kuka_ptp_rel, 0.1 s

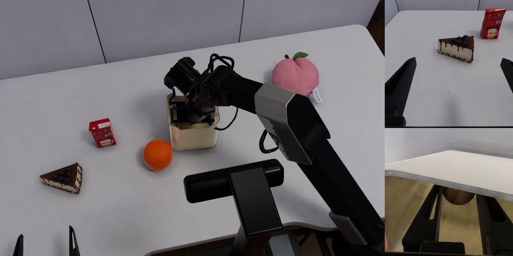R joints 41 138 -120 48 3 44, 382 16 35, 28 27 -92, 1 -96 -28, 30. L joints 0 0 -1 2 1 0, 124 333 108, 100 1 -5, 1 -100 0, 94. Camera -153 92 877, 52 -10 -85, -19 -98 0

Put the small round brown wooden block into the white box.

R: PTP_REL {A1 -0.14, A2 -0.07, A3 0.12, A4 -0.11, A5 0.50, A6 -0.20}
R: GRIP(43.0)
